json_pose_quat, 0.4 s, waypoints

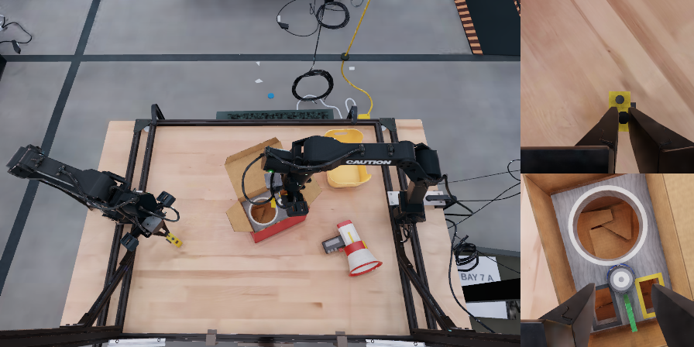R 16 -52 180, -6 27 -96, 98 17 -2, 40. L -82 295 122, -28 -41 -87, -82 57 0, 7. Camera -299 -2 1032, 41 2 -91, 0 -100 -2
{"right": {"position": [0.016, -0.052, 0.180], "rotation": [0.113, -0.638, -0.757, -0.084], "gripper": 0.040}, "left": {"position": [-0.082, 0.295, 0.122], "rotation": [0.225, 0.450, -0.856, 0.121], "gripper": 0.007}}

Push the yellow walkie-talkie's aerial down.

{"right": {"rotation": [0.114, -0.638, -0.757, -0.084]}, "left": {"position": [-0.082, 0.296, 0.106], "rotation": [0.226, 0.449, -0.855, 0.123], "gripper": 0.000}}
